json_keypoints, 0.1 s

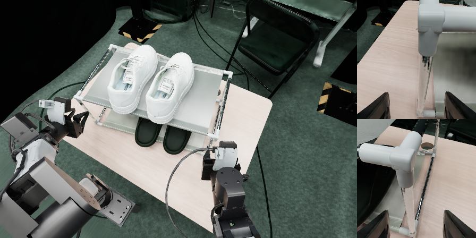R 296 -33 138, 81 43 -41, 47 -88 0, 51. L 186 448 130, 87 23 -43, 26 -97 0, 51. Camera 66 -26 713, 41 23 -88, 49 -87 0
{"right": {"points": [199.0, -84.5, 187.1, 279.1, -1.6, 138.4, 312.5, -64.6, 138.2]}, "left": {"points": [82.0, 420.3, 182.4, 195.6, 414.0, 130.4, 177.2, 482.4, 130.1]}}

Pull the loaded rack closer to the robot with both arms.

{"right": {"points": [182.7, -91.5, 191.2, 261.2, -9.4, 138.5, 294.8, -72.8, 138.6]}, "left": {"points": [67.7, 413.5, 193.6, 181.3, 402.0, 142.1, 165.3, 472.1, 141.4]}}
